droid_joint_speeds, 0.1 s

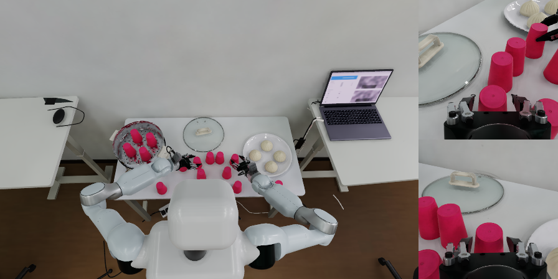R joints -36 31 -32 93 61 -4 9, 565 -225 67, 77 35 -53, 42 -91 0, 60. L joints 5 -49 59 -86 -60 18 6, 558 13 70, 42 -62 -67, -83 -56 1, 60. Camera -93 -48 1414, 51 -1 -86, -3 -100 -1

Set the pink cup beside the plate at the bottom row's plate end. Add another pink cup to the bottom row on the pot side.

[0.01, 0.02, -0.01, -0.02, -0.02, 0.01, 0.00, 0.55, -0.02, -0.03, 0.01, 0.00, 0.03, 0.04, 0.01, 0.55]
